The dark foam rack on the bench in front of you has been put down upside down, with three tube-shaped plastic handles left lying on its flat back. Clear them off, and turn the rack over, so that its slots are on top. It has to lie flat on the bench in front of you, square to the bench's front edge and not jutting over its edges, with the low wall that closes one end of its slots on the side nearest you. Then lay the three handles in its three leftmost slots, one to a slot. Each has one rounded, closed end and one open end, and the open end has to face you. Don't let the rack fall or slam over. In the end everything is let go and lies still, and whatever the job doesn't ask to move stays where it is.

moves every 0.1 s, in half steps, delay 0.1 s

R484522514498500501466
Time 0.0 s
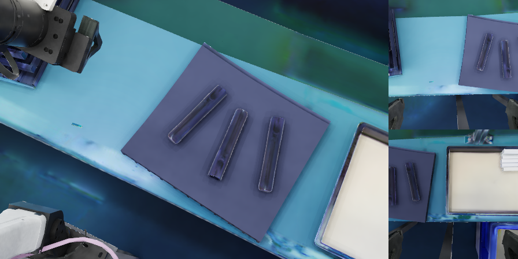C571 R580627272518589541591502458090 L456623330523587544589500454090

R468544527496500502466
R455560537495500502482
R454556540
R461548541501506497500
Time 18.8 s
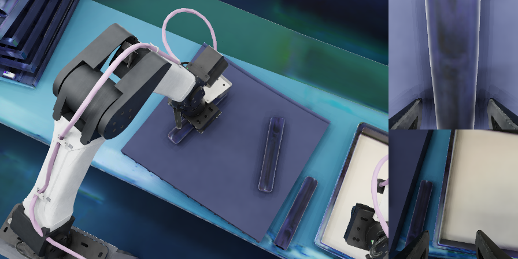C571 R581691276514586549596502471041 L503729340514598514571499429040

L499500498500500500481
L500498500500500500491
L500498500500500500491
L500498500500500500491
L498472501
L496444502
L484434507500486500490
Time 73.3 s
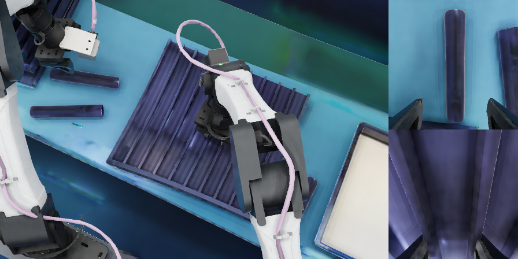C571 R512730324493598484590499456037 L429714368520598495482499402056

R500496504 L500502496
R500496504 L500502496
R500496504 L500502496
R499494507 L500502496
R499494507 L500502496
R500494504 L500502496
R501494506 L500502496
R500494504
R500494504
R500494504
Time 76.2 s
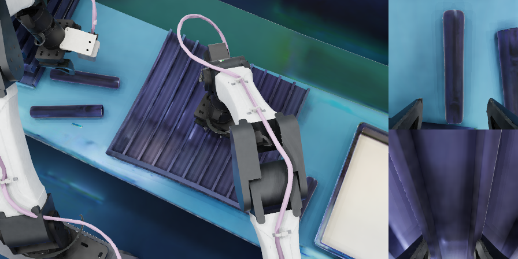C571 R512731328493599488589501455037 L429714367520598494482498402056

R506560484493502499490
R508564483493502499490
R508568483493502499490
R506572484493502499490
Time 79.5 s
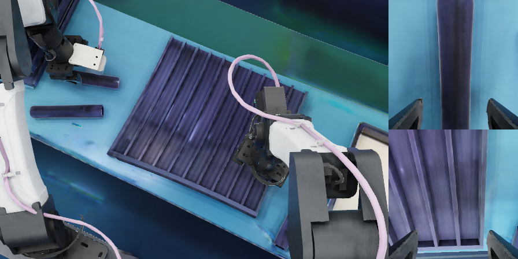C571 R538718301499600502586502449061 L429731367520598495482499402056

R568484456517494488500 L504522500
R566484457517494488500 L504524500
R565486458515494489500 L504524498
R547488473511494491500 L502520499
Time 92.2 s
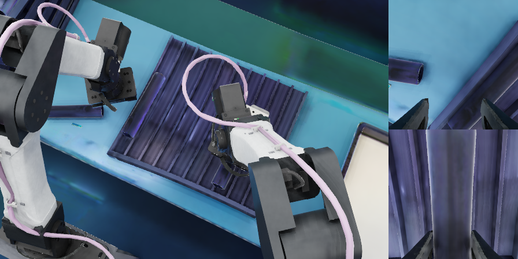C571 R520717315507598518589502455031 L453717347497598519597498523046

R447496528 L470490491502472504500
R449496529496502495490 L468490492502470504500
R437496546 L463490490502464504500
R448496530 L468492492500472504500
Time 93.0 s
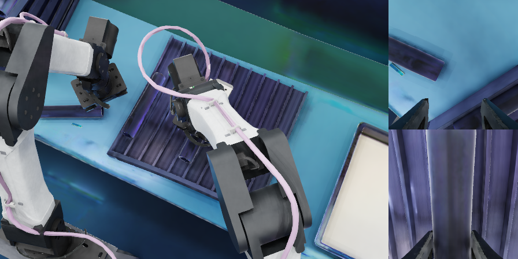C571 R502717330506598519590503456031 L446717346492598517587499549046

R448496521496500495490 L470488496502470504500
R448498521495500494490 L468488497502468504500
R442500532495500494490 L464486498502464504500
R441510529497500493490 L456484500502458505500
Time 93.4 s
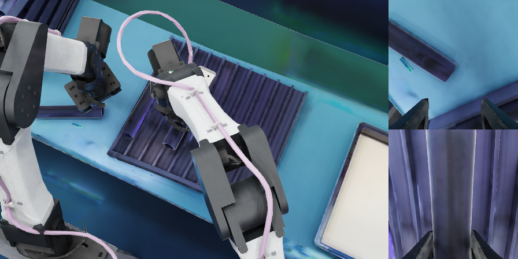C571 R492717338505598520590504456031 L442717345490598514579499561046

R449520518494500492490 L452484501504452505500
R470538500492500492490 L449484503504446505500
R489550490492502492490 L447484499502444505500
R505548478492502492490 L447484499502442505500
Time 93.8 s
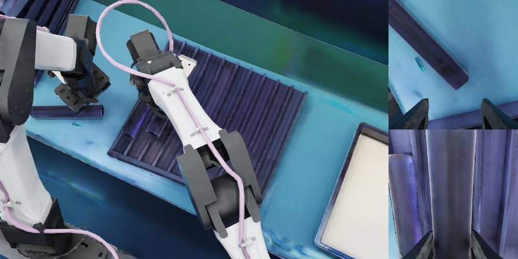C571 R485722342506598519590503457031 L435716345486598512562499579046

R504538485495502494490 L448486497500442504500
R501530493 L447490493498442505500
R500532496 L448492490498442505500
R499530498 L450496485496446506500
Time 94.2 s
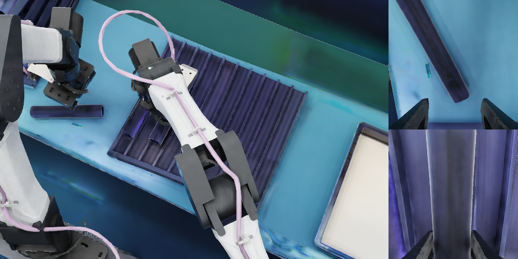C571 R486727340507598516590500457031 L428714347483598510537497593046

R498524501 L456502480494452505500
R498518501 L462504480494460505500
R497514499 L474506481494472505500
R499512498 L477506482492476506500
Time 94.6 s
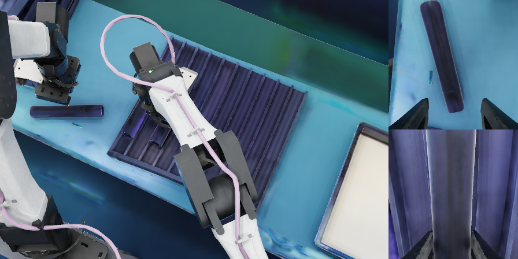C571 R486729340507598517590501457031 L423713346482598507517496598046

R500512496 L477506484491478504500
R501512493 L474506485493476503500
R501512493 L473506484493474503500
R501512493 L474506481493476503500
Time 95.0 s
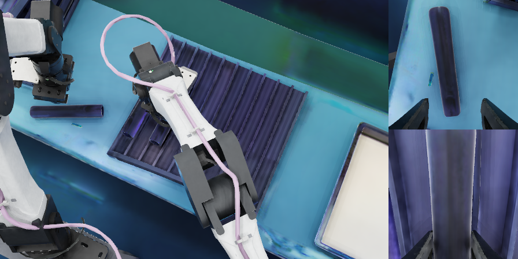C571 R486729341507598517590501457031 L420712346481598505506496600046

R501510493 L481508482491484504500
R499508494 L488508483492490506500
R498504495 L493508484492496506500
R497502497 L493508484494498505500
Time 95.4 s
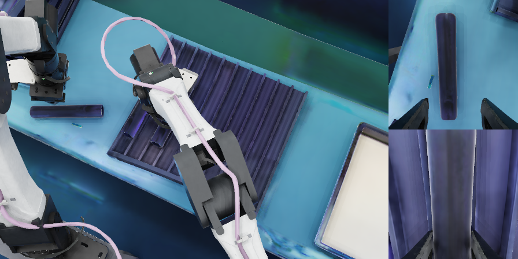C571 R486731340509598517590500456031 L419712346481598503500497600046

L495508483493498503500
L495508485493498503500
L495508485493498503500
L496506486495500502500
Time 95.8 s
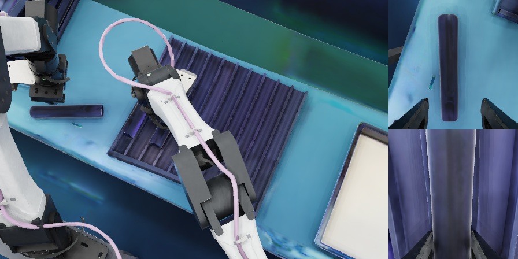C571 R486731340509598517590500456031 L418713345480598501499499600046

L497502493
L498500496
hold
hold
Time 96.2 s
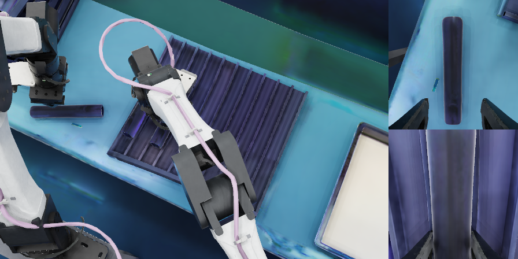C571 R486731340509598517590500456031 L418713344479598500499499600046

R501498502500500500516 L501516497498500501511
R501498502500500500516 L503532497498500501511
R501472502500500500512 L503546497500500500506
R501446502 L506552499
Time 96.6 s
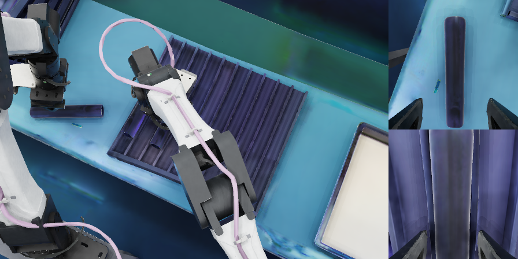C571 R486731340509598517590500456045 L418717343479598498499502600056

R511420495 L506548504
R518392492 L505542511506500499500
R517388495 L505530515506500499500
R529390491511498504500 L504526514506500499500
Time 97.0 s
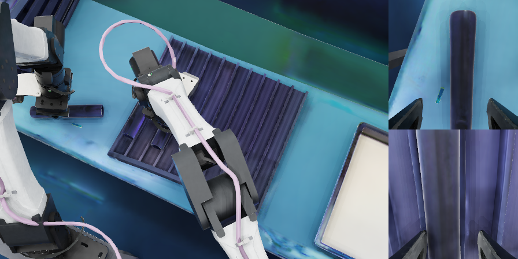C571 R488725336510599514590497456045 L418724342479598497499503600056

R549410483512498503500 L506522513506502499500
R569426469512498501500 L506524513506502499500
R550432500517498503500 L507520510
R545430513522498505500 L505520506
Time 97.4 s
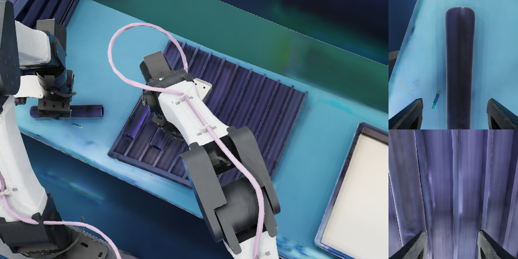C571 R498719326512599511589494456045 L418727343479598498499502600056

R545430508522496505500 L505520506
R558430487519496503500 L505522506
R546432499519496503500 L507518506
R547432503521496502500 L505516506
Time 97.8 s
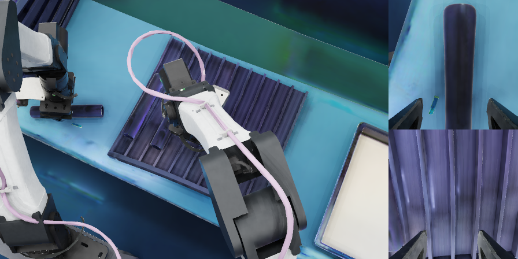C571 R506715321512598514589495455045 L418729342479598498499502600056

R549434498521494502500 L505516506
R563436483519494503500 L505518506
R552440494516496502500 L507516506
R550438500519496503500 L505516506
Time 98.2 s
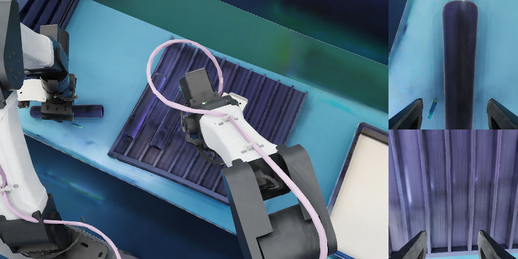C571 R516710315513598517589496455045 L418731342479598498499502600056

R551440492518494501500 L505516506
R562440477516494502500 L505518506
R552444488513496501500 L505514506
R551444492516494502500 L505514506
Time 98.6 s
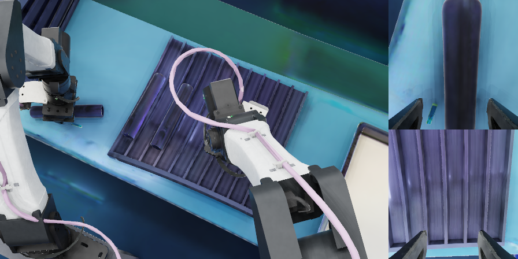C571 R525706309513597519589497455045 L418733342479598498499502600056

R552446488516494502500 L506514508
R561448475515494500500 L506516508
R550450484513494501500 L505514506
R541452493514492502500 L504512509
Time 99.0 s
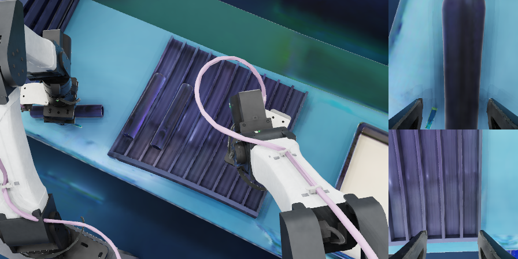C571 R534702303514596522589497454045 L418735342479598498499502600056

R533458496514492502500 L505510511
R532460492512494501500 L505510511
R524462496512494503500 L505510511
R518464501512492503500 L505508511
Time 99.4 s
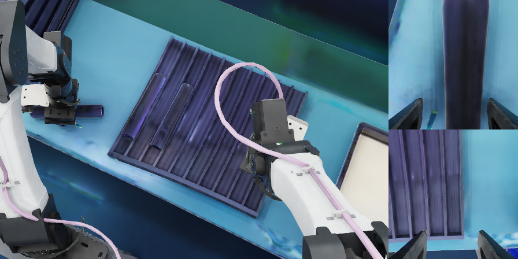C571 R540699300516596524589497455045 L418736342479598498499502600056

R513468501511494504500 L505508511
R512470503511494504500 L505506511
R511470504511494504500 L505506511
R510470502511494504500 L505506511
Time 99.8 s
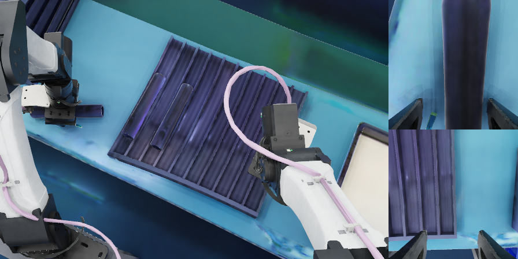C571 R543698298516596525590497456045 L418736342479598498499502600056

R510470502511494504500 L505506511
R505472506511494506500 L504506509
R500474511510496507500 L504502509
R497476512509496505500 L503500507
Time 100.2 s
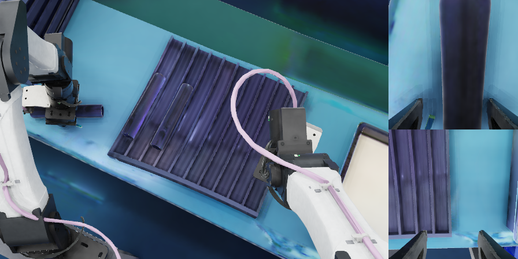C571 R544697297516595525590497456045 L418737342479598499499501600056

R495476513509496505500 L503500507
R496476515509496505500 L502500505
R495476513509496505500 L503500503
R497478512509496505500
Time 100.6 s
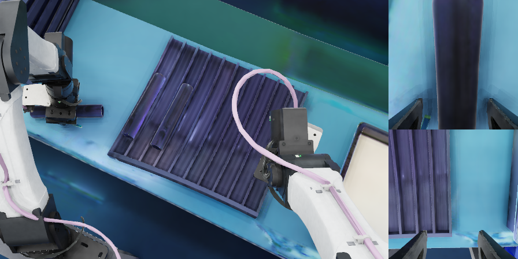C571 R544696297515595526590498457045 L418737343479598500499500600056

R499482512508498503500
R499492507
R498498505
hold
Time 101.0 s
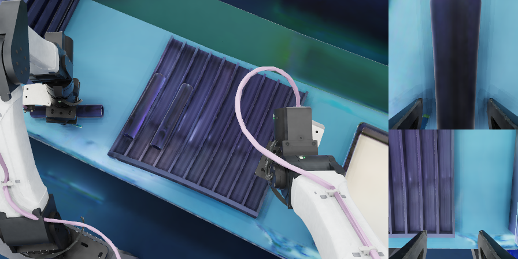C571 R544694299513595529590501457045 L418737343479598500500500600056

hold
hold
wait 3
L499500498500498500465
L499500498500498500465
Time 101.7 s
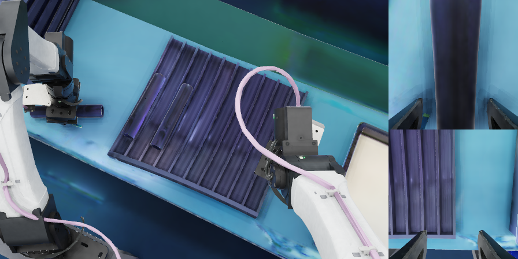C571 R544694299513595530590501457045 L419737343479598500499500600040

L499500498500500500481
L498500496498500501491
L498500496498500501491
L498500496498500501491
L499472498
L498446496
L501412497
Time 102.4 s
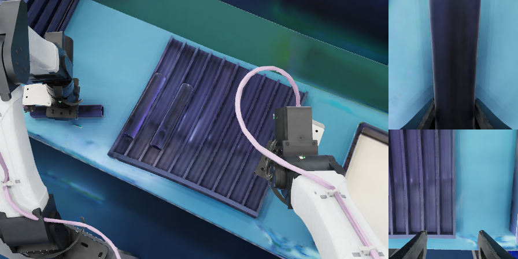C571 R544694299513595530590501457045 L419737342480598498499502600031

L502382505
L515390509504512500490
L529414500503524501490
L540448491498538501490
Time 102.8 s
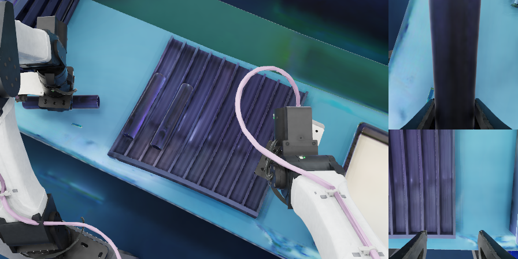C571 R544694299513595530590501457045 L420722345479598502502498600031

L544468487496548500490
L543476494498554501490
L545476504503556501490
L549476511506558499490
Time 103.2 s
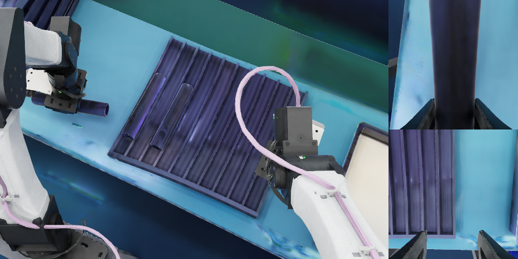C571 R544694299513595530590501457045 L428720341480598501525504597031

L550476519508558499490
L550476524510558498490
L550478524510558498490
L552478523510558498490
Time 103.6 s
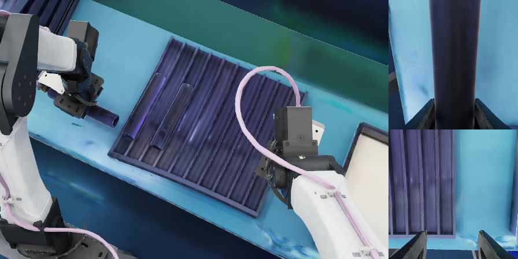C571 R544694299513595530590501457045 L435720340482598506551505586031

L554478522512558497490
L554476524512558497490
L554476524512558497490
L555476526512558497490
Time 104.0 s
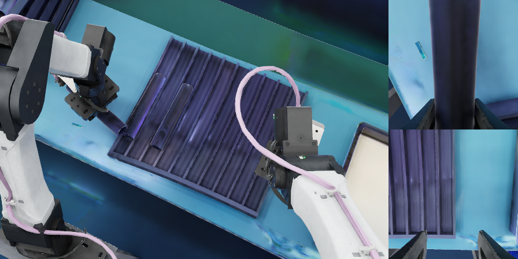C571 R544694299513595530590501457045 L443720340485598510572504569031

L556476523512558497490
L558476522511558495490
L558476522511560495490
L558476522511560495490
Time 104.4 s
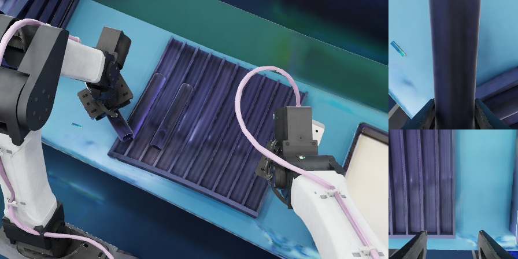C571 R544694299513595530590501457045 L451720340489599513588504547031

L559474524513560494490
L561474523513558494490
L561474523513558494490
L563474524512558492490
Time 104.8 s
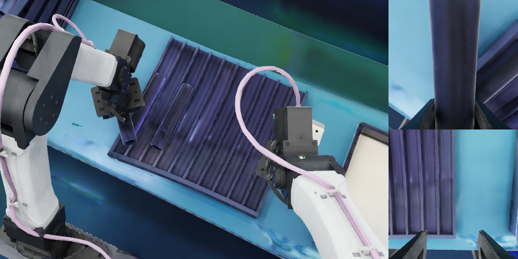C571 R544694299513595530590501457045 L459720340493599514598504521031

L564472526512560492490
L568472529512560492490
L569472533514560492490
L571474532514560492490
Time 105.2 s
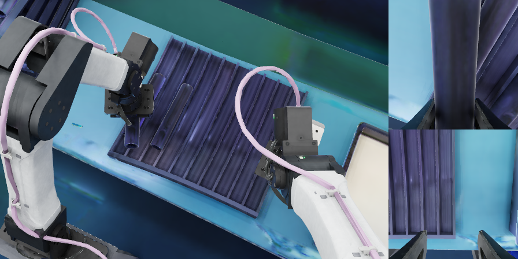C571 R544694299513595530590501457045 L468719339499599515599502490031

L569480528512560492490
L564490526510556493490
L557500525508554492490
L540522521508538492490
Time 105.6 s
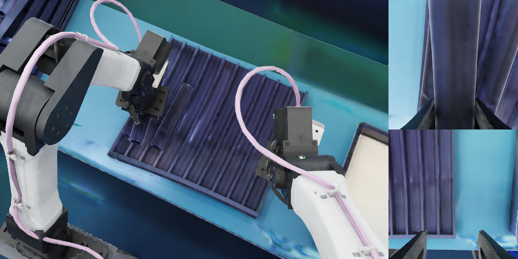C571 R544694299513595530590501457045 L475719340504599515595501468031

L529532520508526494490
L524524524510514493490
L522518525510510493490
L521512528511508491490
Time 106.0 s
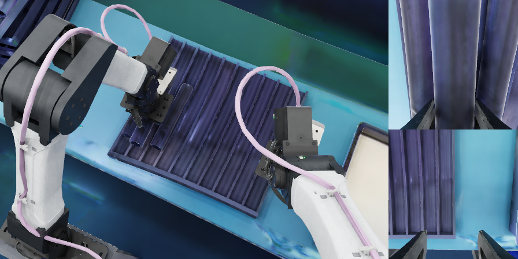C571 R544694299513595530590501457045 L475725339504599513592501460031

L520506526511506491490
L520506524511506491490
L517506523510504493490
L513510520510504493490
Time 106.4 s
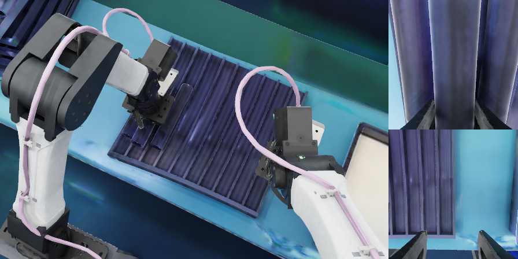C571 R544694299513595530590501457045 L476727340506599514591501459031

L513512518508504494490
L513512518508504494490
L513510518508504494490
L513504518508504494490
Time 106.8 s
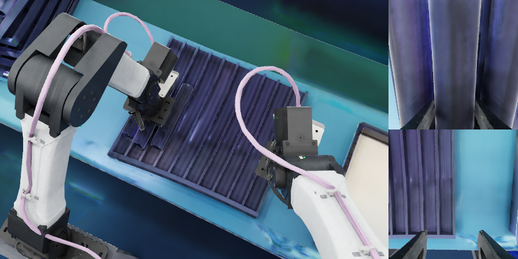C571 R544694299513595530590501457045 L476730340505599514591501459031

L513498518508504494490
L513494518508504494490
L513494518508504494490
L512494517508504494490
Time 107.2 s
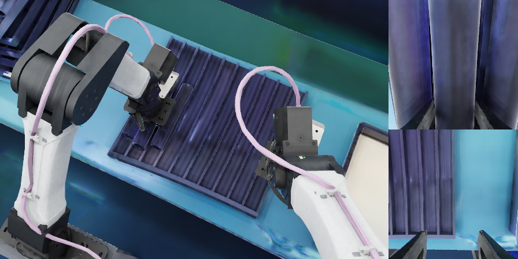C571 R544694299513595530590501457045 L476731341506599515591501459031

L512494517506504495490
L508494514506504495490
L507494510505502496490
L505496506
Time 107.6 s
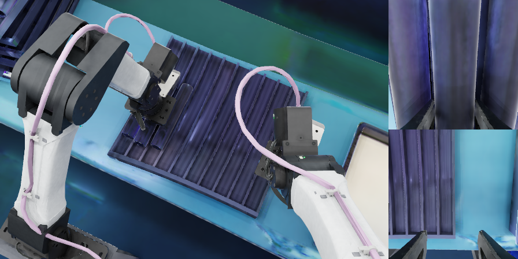C571 R544694299513595530590501457045 L477730342508598517591500458031

L503496503
hold
hold
hold
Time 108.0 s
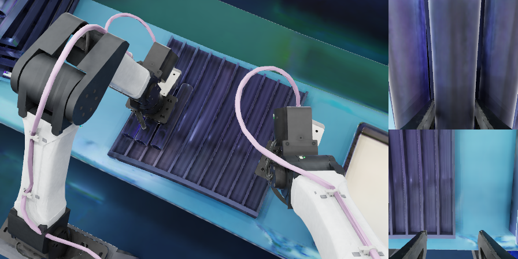C571 R544694299513595530590501457045 L478730343509598518591500458031

hold
hold
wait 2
L501498502500500500514
L500498500500500500506
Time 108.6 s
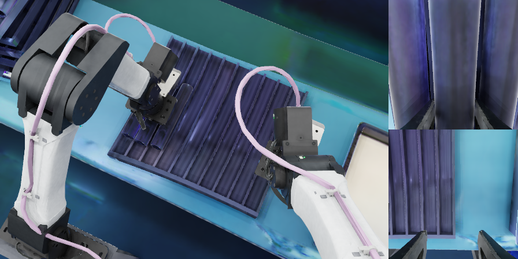C571 R544694299513595530590501457045 L478730342508598518591500458033

L501498502
L502498499
hold
hold
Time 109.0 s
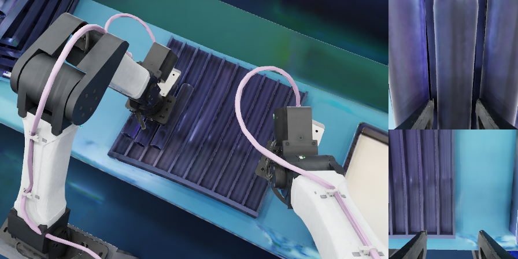C571 R544694299513595530590501457045 L478730342509598518591500458037

hold
L499476503
L498456501
L498434501
L496426500
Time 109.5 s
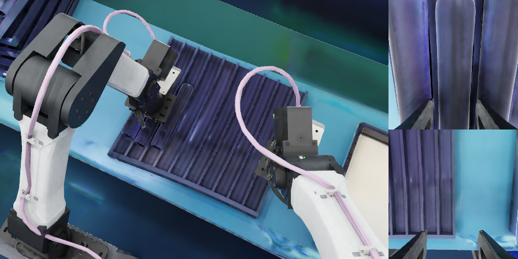C571 R544694299513595530590501457045 L478725343509598519591500458037

L472422495500500500500
L449422490500502500500
L423424488503500501500
L407428489504500500500
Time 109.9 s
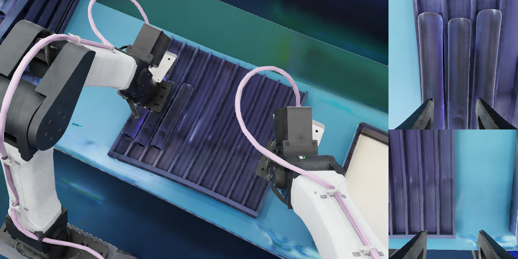C571 R544694299513595530590501457045 L471708344511597524591500459037

L406432490506502499500
L407434489505506498500
L440458489504508498500
L472484491500508500500
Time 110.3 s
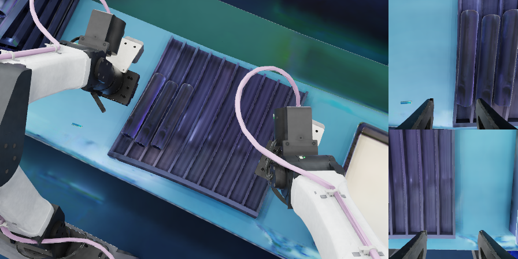C571 R544694299513595530590501457045 L457697345512595530592501461037

L497506488496508500500
L501512488494506501500
L500512491496504500500
L500512491
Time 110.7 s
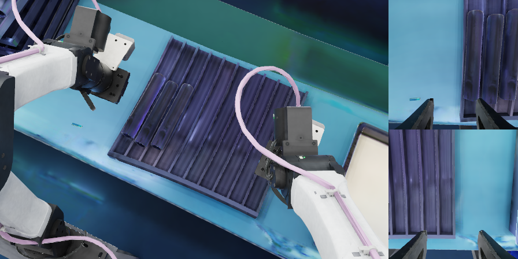C571 R544694299513595530590501457045 L457697344513595529591500459037

L501510493
L501508497
L500506500
L500504500
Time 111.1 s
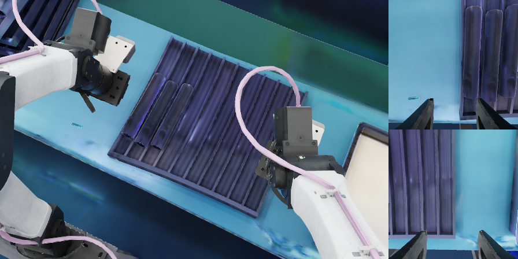C571 R544694299513595530590501457045 L457698343513595527591500458037

hold
hold
hold
hold
